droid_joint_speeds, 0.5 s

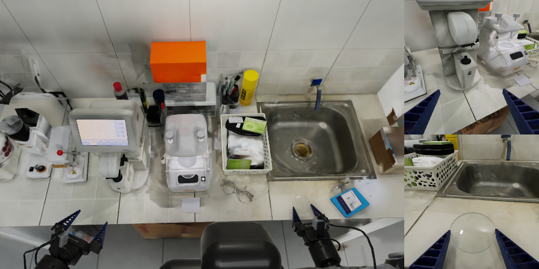R joints -26 -93 99 -123 77 69 58, 309 -362 26, 95 13 -27, 13 -99 0, 72. L joints 85 58 48 -125 10 -42 30, 242 405 209, 88 -40 -25, -40 -91 2, 103. Camera 11 52 1196, 48 -2 -88, -2 -100 1

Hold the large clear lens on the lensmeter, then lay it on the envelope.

[-0.11, -0.02, 0.01, -0.13, 0.26, -0.29, -0.11, 0.36, 0.00, 0.00, 0.00, 0.00, 0.00, 0.00, 0.00, 0.00]
